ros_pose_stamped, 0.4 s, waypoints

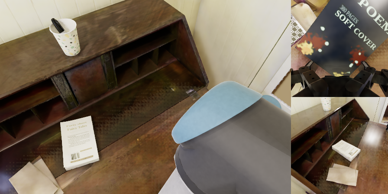R 264 -492 -19, 13 1 -99, 58 81 8, 84. Camera 144 0 782, 49 -32 -81, -54 -84 0
pose: {position: {x: 0.2644, y: -0.4915, z: -0.0194}, orientation: {x: 0.308, y: 0.949, z: 0.025, w: 0.061}}
gripper: {position: 0.0843}

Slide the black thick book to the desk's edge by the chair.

pose: {position: {x: 0.2416, y: -0.4832, z: -0.0201}, orientation: {x: 0.309, y: 0.949, z: 0.023, w: 0.062}}
gripper: {position: 0.0845}
